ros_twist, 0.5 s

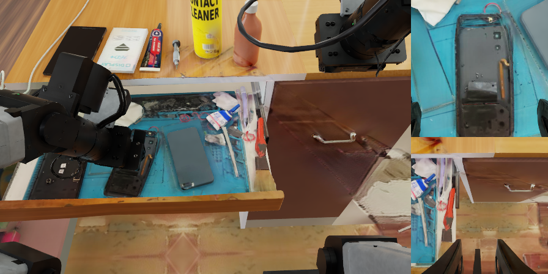R 274 -225 249, 53 0 -85, 0 -100 0, 28. L 248 139 84, 47 -10 -88, -21 -98 0, 94. Camera -92 -30 545, 62 0 -79, -3 -100 -2

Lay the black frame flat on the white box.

right_twist: {linear: {x: 0.000, y: 0.000, z: 0.000}, angular: {x: 0.00, y: 0.00, z: 0.00}}
right_gripper: {position: 0.028}
left_twist: {linear: {x: 0.019, y: -0.009, z: -0.050}, angular: {x: 0.00, y: 0.00, z: 0.00}}
left_gripper: {position: 0.094}
